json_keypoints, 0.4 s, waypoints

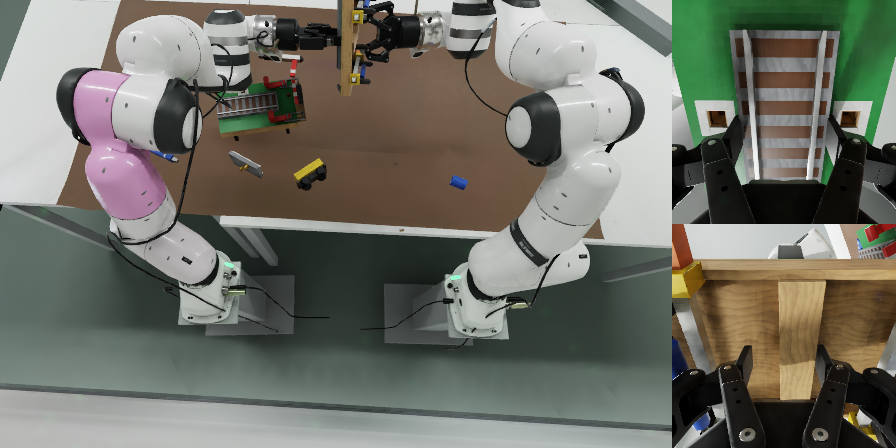R 547 4 285, -18 98 6, -50 -3 -87, 57. L 543 34 280, -5 -100 6, 86 -7 -50, 67. Camera -195 18 1042, 30 1 -95, 5 -100 1
{"right": {"points": [568.6, -114.0, 277.4, 566.3, 5.1, 318.6, 527.9, 2.5, 251.4]}, "left": {"points": [548.0, 153.6, 272.7, 580.0, 31.0, 258.3, 505.2, 37.0, 301.7]}}

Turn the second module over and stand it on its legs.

{"right": {"points": [579.4, -229.3, 275.4, 573.9, -107.7, 308.8, 536.9, -115.8, 240.1]}, "left": {"points": [549.8, 154.1, 276.2, 565.1, 32.9, 272.6, 525.0, 36.0, 295.6]}}
